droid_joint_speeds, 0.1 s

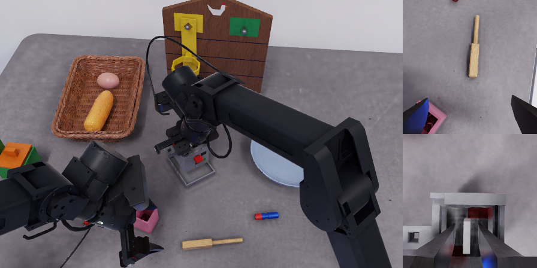R joints 43 129 113 -51 4 7, 393 56 75, 30 21 -93, 58 -81 1, 23. L joints -38 64 37 -31 21 31, 181 96 93, 17 -58 -80, -96 -30 1, 81. Camera -131 -16 743, 64 5 -77, 9 -100 0

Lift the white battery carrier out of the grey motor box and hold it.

[0.00, 0.00, 0.00, 0.00, 0.00, 0.00, 0.75, -0.21, 0.60, 0.08, 0.37, -0.03, 0.08, 0.07]
